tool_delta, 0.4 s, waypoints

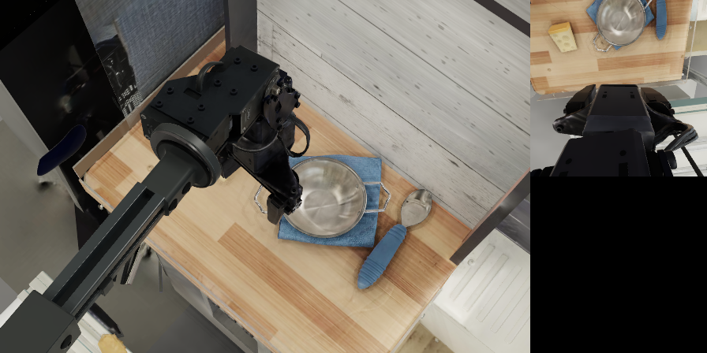R -10 579 223, 0 99 -11, 70 -8 -71, 56. Camera 764, 0 93 37, 100 0 0

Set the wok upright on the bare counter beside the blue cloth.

R513469519502510495500
